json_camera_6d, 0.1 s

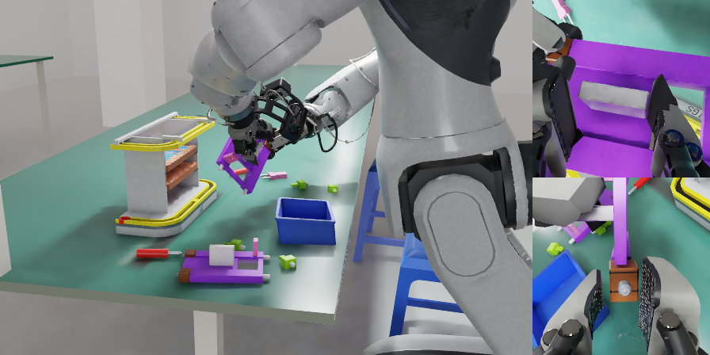R 3 -68 1313, -56 39 -74, -71 23 66, 24. L -19 -57 1237, 25 49 83, -27 86 -43, 45. Camera 452, 0 -96 -29
{"right": {"position": [0.003, -0.068, 1.313], "rotation": [-0.425, -0.893, -0.146, -0.713, 0.231, 0.662], "gripper": 0.024}, "left": {"position": [-0.019, -0.057, 1.237], "rotation": [0.928, 0.117, -0.353, -0.272, 0.861, -0.429], "gripper": 0.045}}

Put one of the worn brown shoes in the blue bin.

{"right": {"position": [0.003, -0.069, 1.313], "rotation": [-0.425, -0.894, -0.145, -0.714, 0.233, 0.660], "gripper": 0.000}, "left": {"position": [-0.019, -0.057, 1.237], "rotation": [0.928, 0.117, -0.353, -0.272, 0.862, -0.429], "gripper": 0.000}}
